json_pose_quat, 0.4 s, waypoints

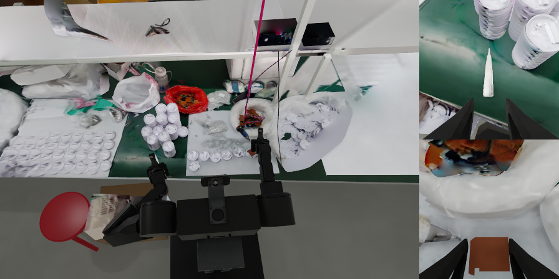R 510 -299 15, 68 -4 -74, -5 -100 0, 46. L 366 282 92, 65 17 -74, 26 -97 1, 37. Camera -182 32 1351, 48 -3 -88, -8 -100 -1
{"right": {"position": [0.510, -0.299, 0.015], "rotation": [0.009, 0.931, -0.025, 0.364], "gripper": 0.046}, "left": {"position": [0.366, 0.282, 0.092], "rotation": [0.043, -0.924, -0.125, -0.359], "gripper": 0.037}}

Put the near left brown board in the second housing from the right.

{"right": {"position": [0.507, -0.299, 0.013], "rotation": [0.011, 0.933, -0.025, 0.359], "gripper": 0.043}, "left": {"position": [0.367, 0.282, 0.093], "rotation": [0.043, -0.924, -0.125, -0.358], "gripper": 0.038}}
